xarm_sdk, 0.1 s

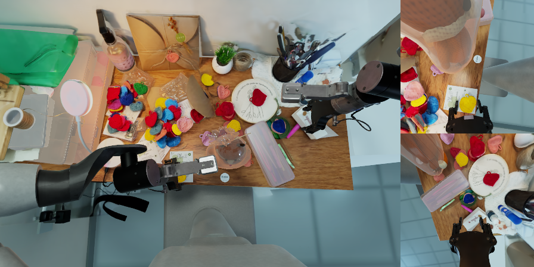R 371 -283 114, 2 14 -99, 98 -19 0, 54. L 230 104 20, 5 -25 -97, -99 -16 -1, 60. Camera 193 29 756, 22 0 -98, -4 -100 -1
right.set_servo_cartesian([370.9, -283.3, 113.9, -179.7, -8.0, 79.1])
right.set_gripper_position(646)
left.set_servo_cartesian([229.8, 103.9, 20.1, -179.7, -15.0, -81.0])
left.set_gripper_position(717)

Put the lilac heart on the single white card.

right.set_servo_cartesian([370.8, -283.2, 113.8, -179.7, -8.0, 79.1])
right.set_gripper_position(643)
left.set_servo_cartesian([232.6, 102.4, 33.2, -180.0, -16.3, -81.0])
left.set_gripper_position(702)
